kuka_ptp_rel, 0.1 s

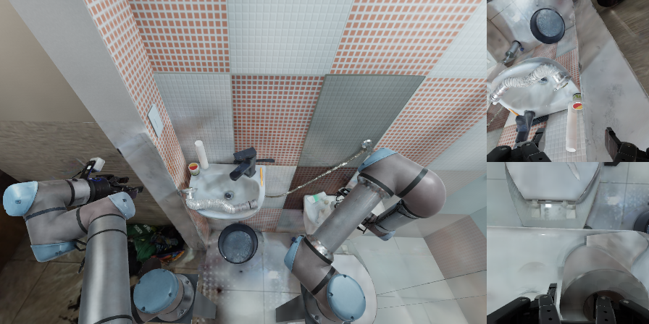R joints 43 -35 113 -176 -81 -46, 512 -581 -224, 21 0 -98, 0 100 0, 41. L joints 120 -120 133 -128 -127 52, 318 440 305, 61 -35 -71, 50 87 0, 75. Camera -78 17 940, 63 2 -78, 3 -100 0

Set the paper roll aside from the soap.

R: PTP_REL {A1 -0.04, A2 0.00, A3 -0.03, A4 0.02, A5 0.05, A6 0.09}
R: GRIP(0.5)
L: GRIP(74.8)
